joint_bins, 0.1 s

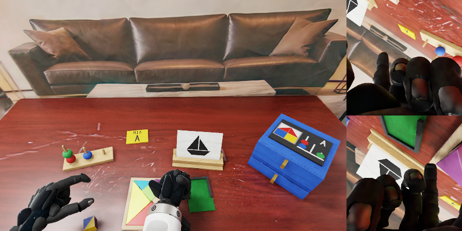R joints -89 -94 46 -79 -132 40 35, 436 -10 27, 19 -8 -98, -90 38 -20, 48, tips -63 -125 167, -34 -179 167, -30 -151 102, -14 -149 95, -3 -130 70. L joints 122 -81 -103 -109 41 -17 -2, 388 217 130, 40 -87 -30, 90 43 -3, 49, tips -39 126 204, -19 178 195, -1 133 118, 2 131 100, 14 126 83. Camera 165 -9 616, 73 1 -68, 1 -100 0

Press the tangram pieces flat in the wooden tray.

128 128 128 126 126 126 131 133 128 128 128 128 128 128 128 128 128 128 128 128 128 128 128 128 128 128 128 128 128 128 141 128 128 128 128 128 128 128 128 128 128 128 128 128 128 128
